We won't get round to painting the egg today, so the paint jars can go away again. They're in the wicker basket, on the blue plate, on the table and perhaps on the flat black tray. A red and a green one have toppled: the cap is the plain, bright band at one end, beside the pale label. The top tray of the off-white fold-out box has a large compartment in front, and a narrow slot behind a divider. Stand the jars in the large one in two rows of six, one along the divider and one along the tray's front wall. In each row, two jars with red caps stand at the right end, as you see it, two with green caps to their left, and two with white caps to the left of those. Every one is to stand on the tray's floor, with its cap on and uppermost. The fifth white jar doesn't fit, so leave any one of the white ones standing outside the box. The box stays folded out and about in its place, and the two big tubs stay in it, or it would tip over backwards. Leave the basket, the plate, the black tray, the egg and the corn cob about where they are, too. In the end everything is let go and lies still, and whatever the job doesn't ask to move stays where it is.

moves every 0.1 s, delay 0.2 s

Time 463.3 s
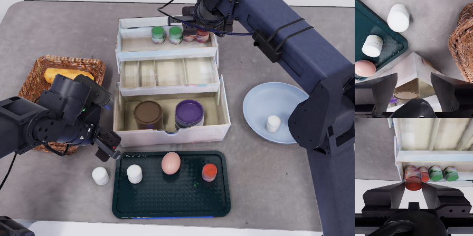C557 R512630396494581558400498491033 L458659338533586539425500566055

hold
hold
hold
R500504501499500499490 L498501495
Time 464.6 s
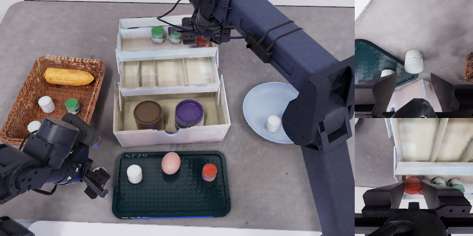C557 R513640396496585552400500492033 L452673322534586538425501566055

R501500500500499502514 L500504503501500500464
R500500500499500501506 L500501502501500500464
R499500500 L500500501501500501478
R498500499 L499500501501500501488
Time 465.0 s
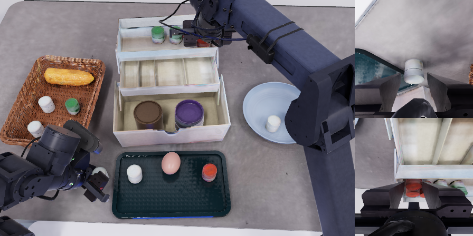C557 R513641397495585553400499492041 L452675322534586539425500566032

R499499496 L499500501501500501488
R500495495 L499500501501500501488
R501487492 L499494501
R501479490 L499488500
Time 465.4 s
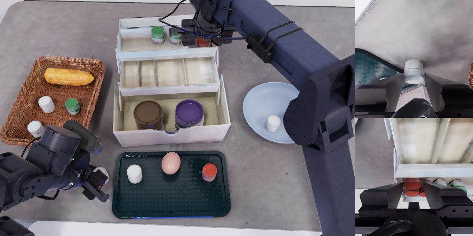C557 R513640396495585552400499492039 L452675322534586539424500565033

R503483474499497500500 L502476504
R505491460498495500500 L504468507
R504506447497491500500 L508457519499499500490
R502516441496487501500 L509453527498497500490
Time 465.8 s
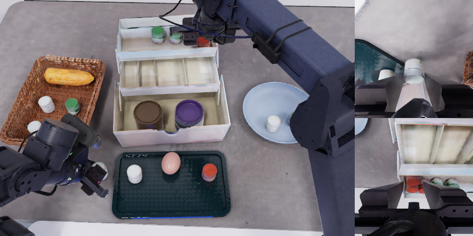C557 R514635387495586550400500490039 L453667325534585540425499566033

R501524438496483501516 L511454538499490500490
R500526438498482501516 L511459543499483500490
R499527440502481502510 L510465548499477501490
R499528440504481504500 L511468551499475500490
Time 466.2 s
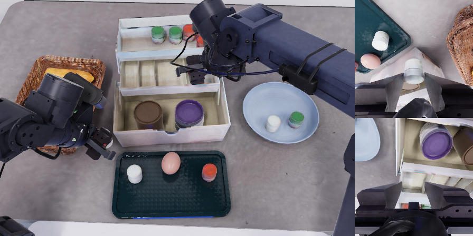C557 R516644362488589543404500473053 L458649339530585544418499558033

R499527445507483505500 L511473553499473500490
R498526448508484506500 L511475555499472500490
R497521457507488506500 L511480556499473500490
R497516465506492505500 L510483557499473500490
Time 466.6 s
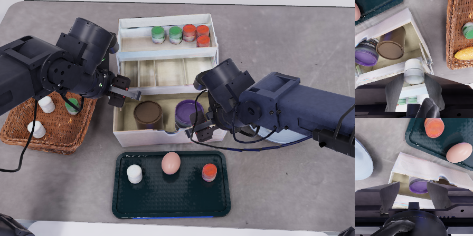C557 R516656339476587544412500453054 L465636360515585551404500529033

R497509478504496504500 L510489554499477501490
R498505487502498502500 L509493551499480501490
R499501495 L507499542498487502490
R500500497 L505503534498492502490
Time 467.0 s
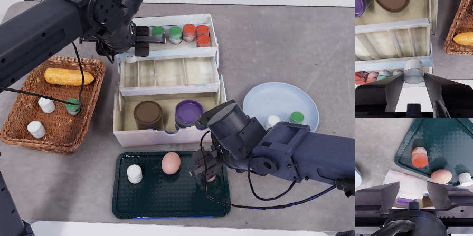C557 R515662329470584546416499446054 L472630383502584554400502501033

L501506521498496502490
L499506514498497502490
L498504506
L497504502
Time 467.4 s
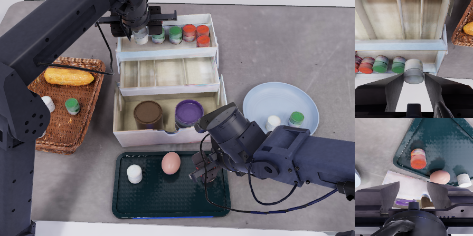C557 R515662328470584546416499446054 L475630393499585553400502495033

L497504500
L498504500
L497505500
L497505500
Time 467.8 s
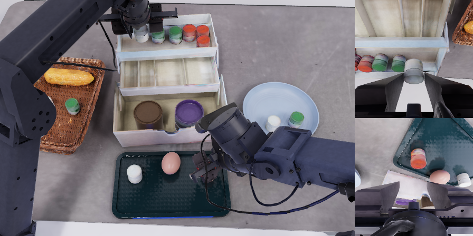C557 R515662328469583546416499446054 L475630393498585552400502494033

L498504500
L499502500
hold
hold
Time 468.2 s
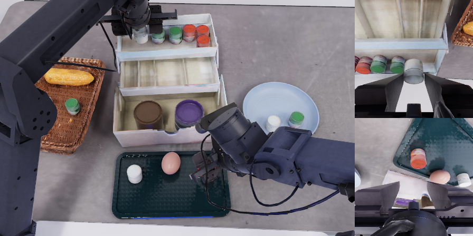C557 R515662328469583546416499446054 L475631393497586552400500494033

hold
L499502505
L498504509
R499505495 L497508513
R498510490 L498510516501501501490
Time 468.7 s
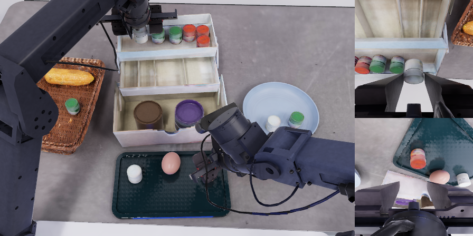C557 R515662328469583546416499445054 L474632395496585552400500493033

R499521489 L500514516
R500528491 L500516516
R500525495 L501515513
R499515501 L502514509
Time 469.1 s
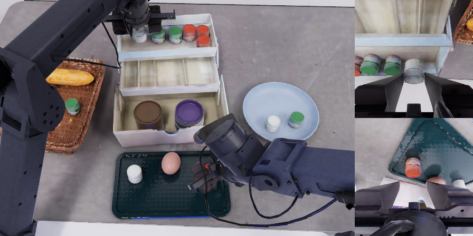C557 R514669323469584545417499445054 L473637400495585552400499493033

R499505504502502501465 L507511506
R500502503502502500465 L510509506
R501500502501501500478 L509506504
R501501501500501499488 L507504502
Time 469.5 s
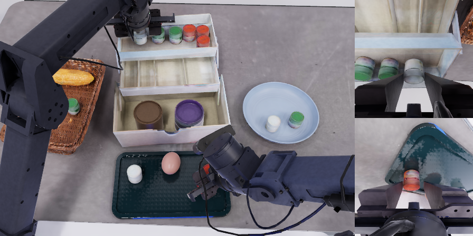C557 R514673323468583546416498445033 L474641404495585552400498492033

R502501501500500499488 L504502501500501499514
R502501501500500499488 L503501501500501499506
R502495501 L502500500
R501489501 L501501500
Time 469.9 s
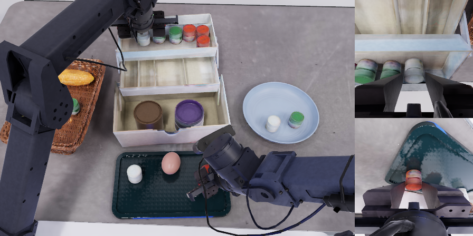C557 R514673323468583546416498446032 L475642404495585552400499493041

R499475509501502500490 L501497498
R496465518501503500490 L502493496
R493456533501507500490 L502484493
R490453542501509499490 L502477490
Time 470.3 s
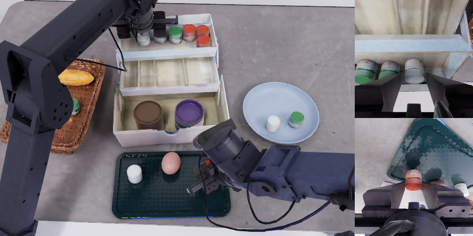C557 R513665326469583547415498448032 L475642404495585552400498493039

R489454549501512499490 L491476480
R489458552501513499490 L479478472
R490462556502515499490 L464485465
R490464557502516500490 L453493462499501499500
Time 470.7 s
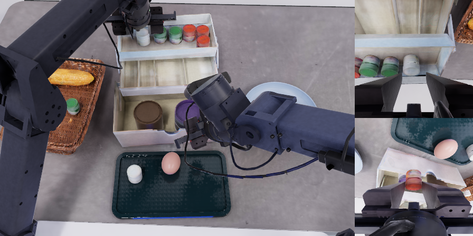C557 R508647345476581553408499460032 L471634396495586552400498493039

R490468560502516500490 L449504462499502499508
R490471561503515500490 L451512462499503498508
R492479561503514500490 L453519463498504498500
R493484560502512500490 L454522464498504498500
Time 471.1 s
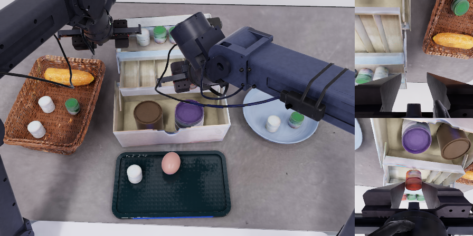C557 R503633370486579560402499478032 L450636381494587549400498492045

R496492552501509500490 L455526465498504498500
R499499542501506499490 L457528466498504498500
R501502528500503498490 L460529468498504499500
R501504518 L463529470499504499500
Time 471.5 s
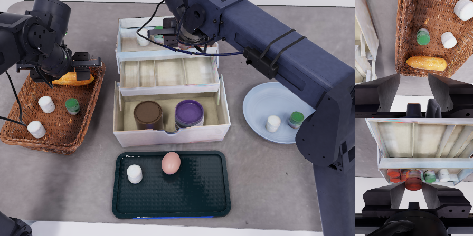C557 R501629391492577564400497490032 L429647367495590544400498493046

R501503508 L471525476500504499500
R501502502 L477520481501504499500
L487512489502504498500
L494506494502504498500
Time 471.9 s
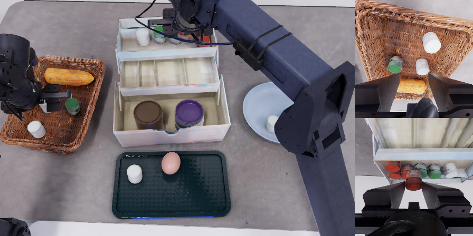C557 R501629395494577564400498492032 L415658356495591541400497493046

L500501499502503499500
L502498501502503499500
L503498502502502499500
L503498501
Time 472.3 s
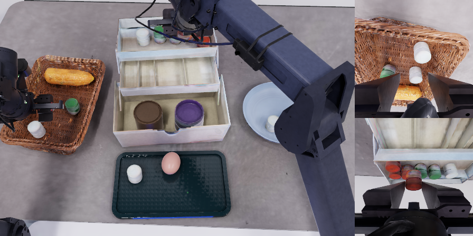C557 R501629395494577564400499492032 L412660354496591542400497495046

L503498501
L504498501
L503498501
L502499501
